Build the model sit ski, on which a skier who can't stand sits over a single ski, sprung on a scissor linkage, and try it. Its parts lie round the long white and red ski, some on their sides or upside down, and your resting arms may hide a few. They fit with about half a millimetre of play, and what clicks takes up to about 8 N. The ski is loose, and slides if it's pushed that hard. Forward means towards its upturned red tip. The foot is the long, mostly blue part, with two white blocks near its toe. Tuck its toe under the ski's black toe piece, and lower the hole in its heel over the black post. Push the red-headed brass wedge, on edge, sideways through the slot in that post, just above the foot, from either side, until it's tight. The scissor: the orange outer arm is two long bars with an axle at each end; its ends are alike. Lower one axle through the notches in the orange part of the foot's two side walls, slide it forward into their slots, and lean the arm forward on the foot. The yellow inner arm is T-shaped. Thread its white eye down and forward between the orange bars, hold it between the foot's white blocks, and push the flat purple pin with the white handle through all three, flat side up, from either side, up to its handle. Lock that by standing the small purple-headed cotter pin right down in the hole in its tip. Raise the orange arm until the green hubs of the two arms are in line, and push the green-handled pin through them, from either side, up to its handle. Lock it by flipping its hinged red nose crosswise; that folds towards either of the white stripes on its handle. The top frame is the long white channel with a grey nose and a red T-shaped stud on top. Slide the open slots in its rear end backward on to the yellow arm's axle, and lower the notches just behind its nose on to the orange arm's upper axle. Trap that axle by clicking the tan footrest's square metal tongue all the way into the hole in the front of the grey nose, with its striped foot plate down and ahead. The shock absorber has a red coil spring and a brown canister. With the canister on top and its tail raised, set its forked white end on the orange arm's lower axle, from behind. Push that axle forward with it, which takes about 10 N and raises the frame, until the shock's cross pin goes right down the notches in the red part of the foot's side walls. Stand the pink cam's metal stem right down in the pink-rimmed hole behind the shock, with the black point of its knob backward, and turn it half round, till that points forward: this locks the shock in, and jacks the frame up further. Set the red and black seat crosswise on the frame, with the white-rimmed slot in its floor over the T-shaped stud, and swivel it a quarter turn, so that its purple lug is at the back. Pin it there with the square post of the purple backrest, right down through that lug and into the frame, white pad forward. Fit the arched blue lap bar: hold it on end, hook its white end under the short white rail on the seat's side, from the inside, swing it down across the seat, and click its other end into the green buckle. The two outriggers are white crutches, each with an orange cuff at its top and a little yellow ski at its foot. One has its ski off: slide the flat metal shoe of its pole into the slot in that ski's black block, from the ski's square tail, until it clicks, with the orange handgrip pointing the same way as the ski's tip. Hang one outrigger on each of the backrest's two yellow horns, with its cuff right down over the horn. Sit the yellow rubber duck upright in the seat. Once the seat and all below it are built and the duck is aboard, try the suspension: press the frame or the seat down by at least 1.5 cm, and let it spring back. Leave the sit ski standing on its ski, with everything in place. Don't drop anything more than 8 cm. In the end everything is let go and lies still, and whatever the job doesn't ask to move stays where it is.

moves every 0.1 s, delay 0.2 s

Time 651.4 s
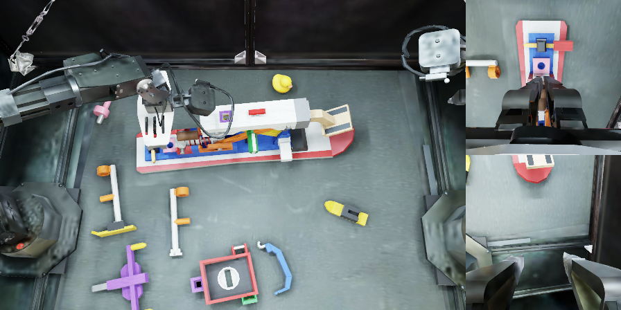C569 R584644335492598520494519402039 L456683334498600501487499599000

L489493518500477499500
L489496519500477499500
L490499518500477500500
L490501517500477500500
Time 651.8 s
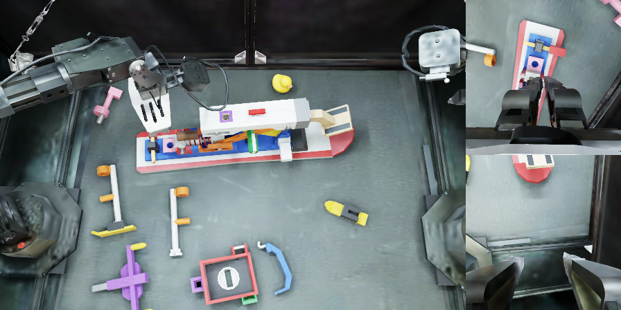C569 R584644335492598520494519402039 L453679339498600501461499592000

L489502517500477500500
L489502518500478500500
L488503518500478501536
L488503517500477501536
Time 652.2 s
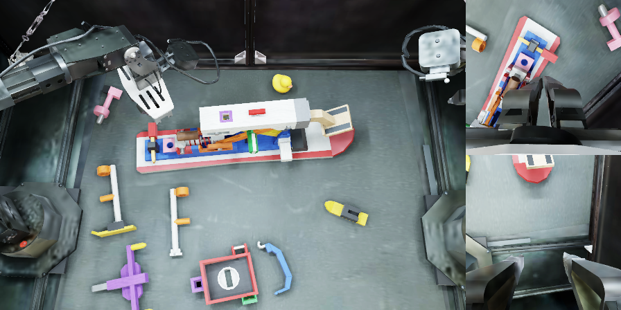C569 R584644335492598520494519402039 L450680343497600500437498578000

L488503517500477501526
L488503517499478501507
L487503517499478501500
L487503516500477501500
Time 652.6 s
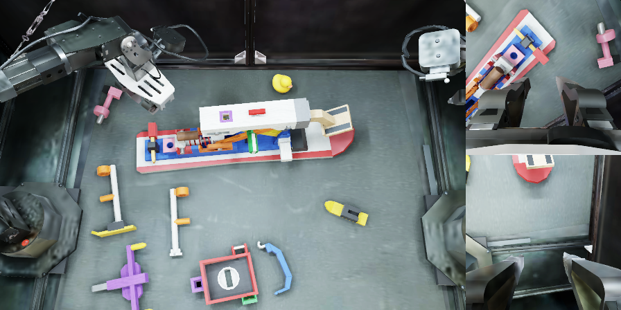C569 R584644335492598520494519402039 L447681348496600498419498558035

L486502516500477501500
L487503515500478501500
L486503516500477501500
L486503516500477501500
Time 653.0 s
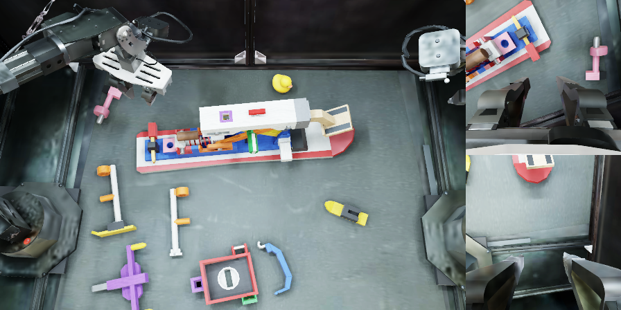C569 R584644335492598520494519402039 L443683352495600496406496533035

L485502516500477501500
L485503515500478501500
L484503515500478501500
L485502515500477501500
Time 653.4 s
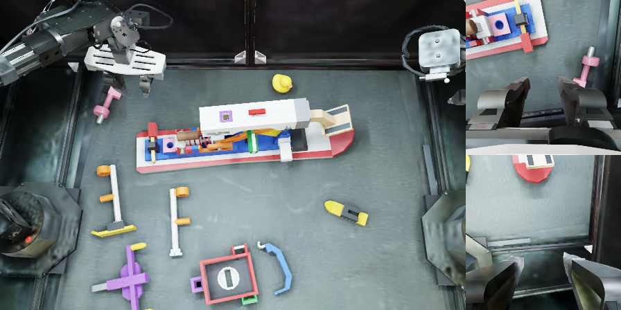C569 R584644335492598520494519402039 L439684356494600494400495506035

L485503515500477501500
L484503515500478501500
L484503515500478502500
L483503514500477502500
